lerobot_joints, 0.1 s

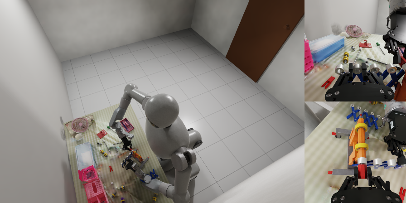R joints 48 66 -90 -95 12 -29 44, 255 -160 148, -18 72 -67, 85 45 26, 18. L joints -19 28 80 -71 -32 -40 -5, 335 -76 150, 46 -89 2, -89 -46 1, 18. Camera 327 463 1615, -26 -56 -79, -90 43 0
{"right_j1.pos": 47.7, "right_j2.pos": 66.4, "right_j3.pos": -90.4, "right_j4.pos": -95.3, "right_j5.pos": 11.6, "right_j6.pos": -29.0, "right_j7.pos": 44.1, "right_grip.pos": 26, "left_j1.pos": -19.0, "left_j2.pos": 28.3, "left_j3.pos": 80.0, "left_j4.pos": -71.0, "left_j5.pos": -31.8, "left_j6.pos": -40.1, "left_j7.pos": -5.1, "left_grip.pos": 26}

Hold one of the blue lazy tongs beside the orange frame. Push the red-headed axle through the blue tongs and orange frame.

{"right_j1.pos": 47.7, "right_j2.pos": 66.4, "right_j3.pos": -90.6, "right_j4.pos": -95.5, "right_j5.pos": 11.6, "right_j6.pos": -28.9, "right_j7.pos": 44.0, "right_grip.pos": 45, "left_j1.pos": -19.0, "left_j2.pos": 28.3, "left_j3.pos": 80.0, "left_j4.pos": -71.0, "left_j5.pos": -31.8, "left_j6.pos": -40.1, "left_j7.pos": -5.1, "left_grip.pos": 45}
